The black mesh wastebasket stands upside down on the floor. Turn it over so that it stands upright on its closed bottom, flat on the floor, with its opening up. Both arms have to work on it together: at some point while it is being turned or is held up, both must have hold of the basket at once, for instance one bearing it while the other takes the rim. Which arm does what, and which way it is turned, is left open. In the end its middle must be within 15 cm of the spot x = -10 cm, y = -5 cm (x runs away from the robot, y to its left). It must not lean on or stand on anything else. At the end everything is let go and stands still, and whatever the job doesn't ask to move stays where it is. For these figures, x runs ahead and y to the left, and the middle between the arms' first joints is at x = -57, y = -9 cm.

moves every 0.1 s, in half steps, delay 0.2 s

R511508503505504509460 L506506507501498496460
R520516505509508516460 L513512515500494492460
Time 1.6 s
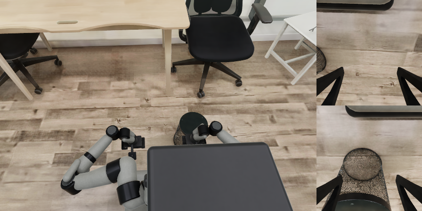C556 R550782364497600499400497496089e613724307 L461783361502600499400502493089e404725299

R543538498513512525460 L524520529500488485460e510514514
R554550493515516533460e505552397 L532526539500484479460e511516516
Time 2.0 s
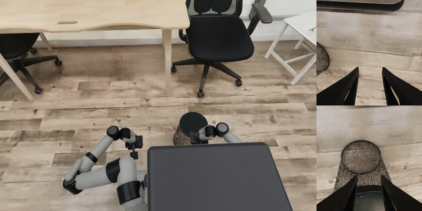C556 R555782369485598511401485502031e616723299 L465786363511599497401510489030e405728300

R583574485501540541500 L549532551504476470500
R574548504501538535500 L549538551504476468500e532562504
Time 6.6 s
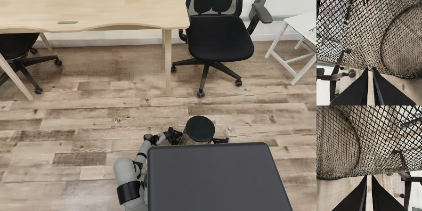C556 R593817391439540568503416553007e595759296 L540816402591531526484587453007e466764323

R475492501503494503500 L532492481499506496500
R475492501503494503500 L532492479498506494500
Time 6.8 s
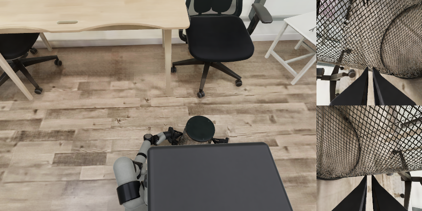C556 R593817391439540568503416553007e595759296 L540816402591531526484587453007e466764323

R475490501503494503500 L532492479498506494500
R475490501503494503500 L532492479500506494500
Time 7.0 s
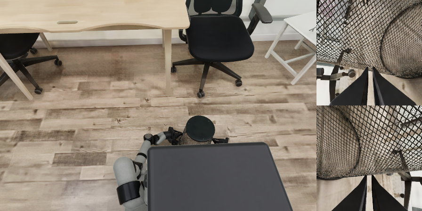C556 R593817391439540568503416553007e595759296 L540816402591531526484587453007e466764323

R475492501504494505500 L532492479498506494500
R475478501500490506500 L528478480496510493500
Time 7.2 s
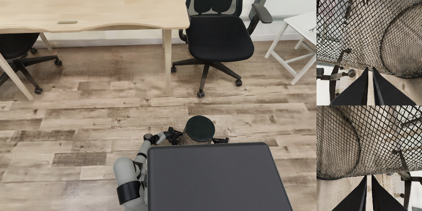C556 R593817391439540568503415553007e595759296 L540816402591531527484587453007e466764323

R475466501498488509500 L524464481493512489500
R468440505491480513500 L516440481486518487500
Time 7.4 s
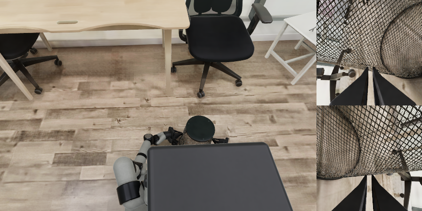C556 R593816391439541567504416554007e595759296 L540816402591532526484586451007e466764323

R461420509486476516500 L508420485479520485500
R456416512480474516500 L503422487471518485500
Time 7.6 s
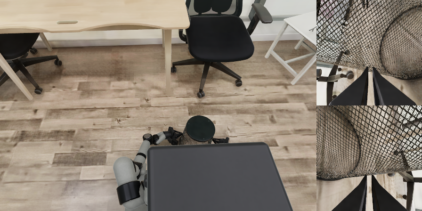C556 R592814390435542563505420559008e598756296 L540813400593531520484583446007e465764323

R456424512473478516500 L502430485465518487500
R460446505475482513500 L505452482471516492500
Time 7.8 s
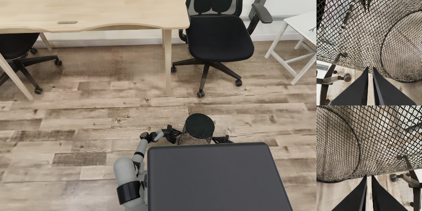C556 R589807391428543555506425566008e603750298 L537806401595529513485577439007e462762324

R462458504480484512500 L508464485477512492500
R470472504491490507500 L517478485488508493500
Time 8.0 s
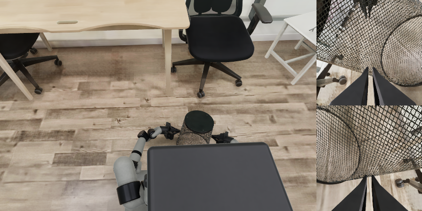C556 R587803391424546547506434575008e607744300 L535802400596528506484570430007e459761325

R477478506501492504500 L523484487496506495500
R480482503505494503500 L528486488501504496500
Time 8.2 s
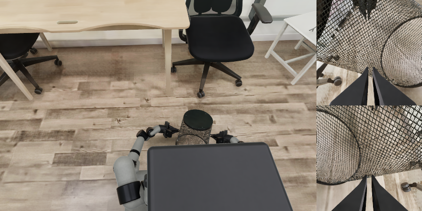C556 R586802391423547543505438578008e608741301 L533801400596528504483566427007e457760325

R480482503505496505500 L527486486501504496500
R478482504505496505500 L526484489502504493500
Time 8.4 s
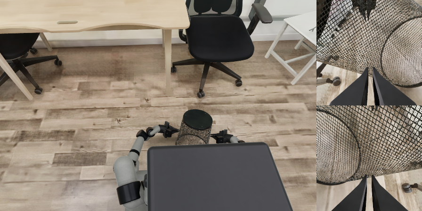C556 R586801391423548542505438579008e608741301 L533801400596528503483565426007e457760325

R478482504505494505500 L526486489500504494500
R478484504505494505500 L525488487500504494500
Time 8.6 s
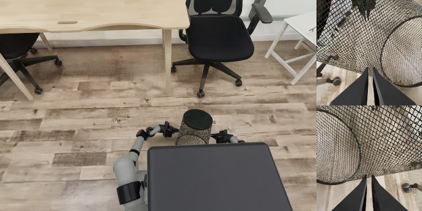C556 R586801392423548542504438579008e608740301 L533801400596529503483566426007e457760325

R478484504505496505500 L526486489500504494500
R478484504505496505500 L526486489500504494500
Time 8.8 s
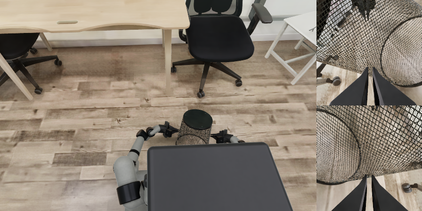C556 R586801391423548542504438578008e608740301 L533801400596529503483565426007e457760325

R478484504505496505500 L526486489500504494500
R470476504494492508500 L519480486490506492500
